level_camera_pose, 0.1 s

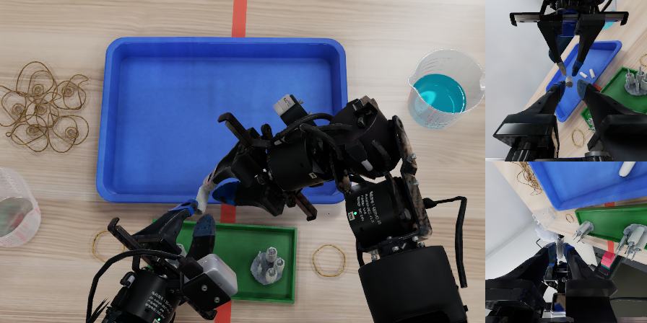R -32 757 225, -77 64 -6, 59 67 -45, 11. L -48 753 196, 40 27 87, 57 67 -47, 20. Camera 900, 0 95 32, 100 0 0
R492689306423564494559567455011 L488688299540527587557567453020

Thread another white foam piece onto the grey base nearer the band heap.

R492689306423564494559567455008 L488688299540527587557567453007
